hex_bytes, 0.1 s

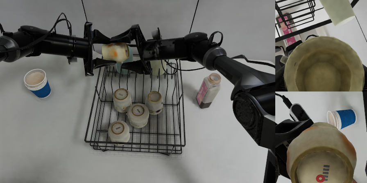R -52 462 441, -94 30 17, 26 94 -22, 90. L -82 467 449, 87 44 24, -7 -37 93, 60. Camera 686, 0 84 55, 100 0 0

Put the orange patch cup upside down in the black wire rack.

800800800800800800173800800800800800800861
